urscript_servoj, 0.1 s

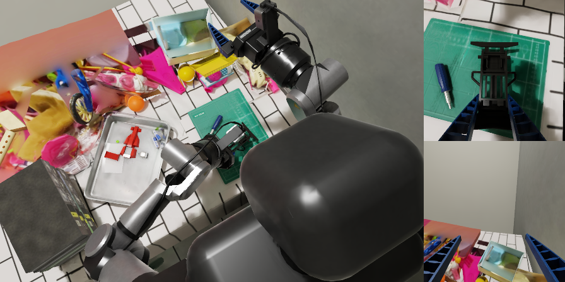R joints -15 -19 -1 -139 168 -58 100, 502 -176 409, 97 21 -9, 21 -98 -1, 101. L joints -37 29 -57 -106 -134 -59 -78, 285 -71 52, 11 -56 -82, -98 -19 0, 42. Camera 97 95 1004, 24 -13 -96, -49 -87 0
servoj([-0.2704, -0.3390, -0.0198, -2.4325, 2.9260, -1.0070, 1.7507]) # right
rq_move(0) # right
servoj([-0.6459, 0.5079, -0.9981, -1.8464, -2.3436, -1.0354, -1.3559]) # left
rq_move(149) # left

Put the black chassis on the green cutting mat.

servoj([-0.6254, 0.4689, -0.9915, -1.7873, -2.3585, -1.0199, -1.3145]) # left
rq_move(255) # left
